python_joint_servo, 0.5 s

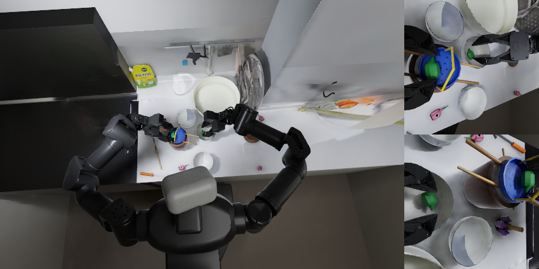R joints 103 -130 -92 -102 -41 33 45, 453 -74 64, 0 59 -81, 100 -1 -1, 40. L joints -54 55 -50 -117 23 46 -70, 414 92 155, -8 -63 -77, -99 11 1, 42. Camera 77 -49 1219, 29 -1 -96, -7 -100 -1
right.servo_j([1.797, -2.269, -1.604, -1.789, -0.724, 0.572, 0.794])
right.gripper.move(0.040)
left.servo_j([-0.940, 0.952, -0.864, -2.043, 0.406, 0.806, -1.223])
left.gripper.move(0.042)

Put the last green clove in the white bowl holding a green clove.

right.servo_j([1.805, -1.840, -1.683, -2.242, -0.979, 0.672, 0.542])
left.servo_j([-1.051, 1.047, -0.781, -2.059, 0.463, 0.912, -1.325])
left.gripper.move(0.017)
